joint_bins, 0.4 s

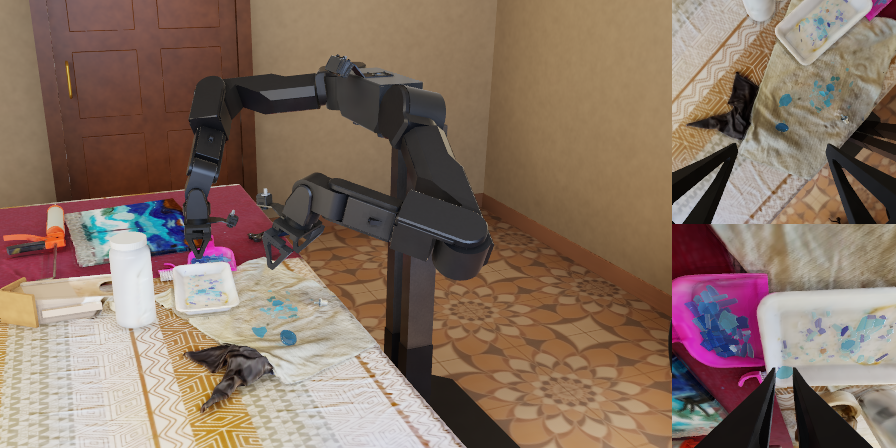R joints -82 28 118 -90 33 57 -19, 542 -171 73, 2 -1 -100, 17 98 -1, 19. L joints 14 -58 -20 124 65 -9 -81, 432 251 213, 26 -30 -92, -76 -65 0, 99. Torso joints 37. Base. Camera 850 1622 805, -34 -88 -34, -93 36 0

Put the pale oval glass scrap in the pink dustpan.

128 149 136 118 157 107 111 44 128 128 128 128 128 128 128 252 128 128 128 128
